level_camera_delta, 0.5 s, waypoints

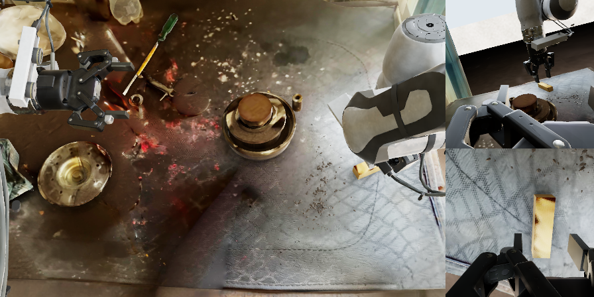R 230 802 439, 1 100 0, -38 0 93, 56. L -228 634 505, 100 0 -8, -7 25 -97, 89. Camera 852, -8 86 51, 100 10 0

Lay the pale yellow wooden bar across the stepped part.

R497531499500500500501 L500500500500500500500
